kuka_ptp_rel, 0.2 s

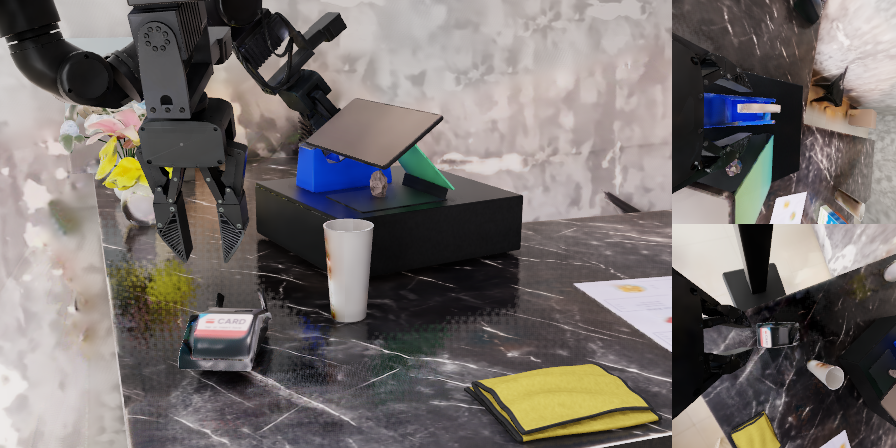R joints -58 -73 77 -144 -61 66 4, 264 -172 167, 11 29 -95, 95 -32 1, 39. L joints -21 1 16 -110 -11 84 -7, 544 384 167, 61 19 -77, 30 -95 1, 79. Camera 225 -1017 416, 20 94 -26, 98 -21 -1

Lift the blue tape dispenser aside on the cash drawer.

R: GRIP(40.0)
L: PTP_REL {A1 0.77, A2 0.50, A3 0.19, A4 1.38, A5 2.68, A6 -1.38, A7 2.09}
L: GRIP(77.9)
